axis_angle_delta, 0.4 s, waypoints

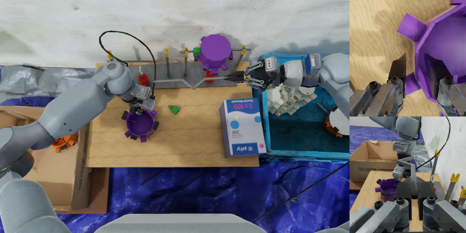R 471 -152 492, 6 97 -24, 99 -4 9, 7. L 453 139 207, -6 -17 -98, -95 32 0, 22. Camera 143 1 1184, 28 1 -96, 0 -100 -2

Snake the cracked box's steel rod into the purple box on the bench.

right position: 0.0 0.0 0.0; rotation: 0.52 -0.03 0.85 0.1; gripper: 0.0
left position: 0.0 -0.3 0.1; rotation: 0.50 -0.11 -0.86 0.7; gripper: 0.0
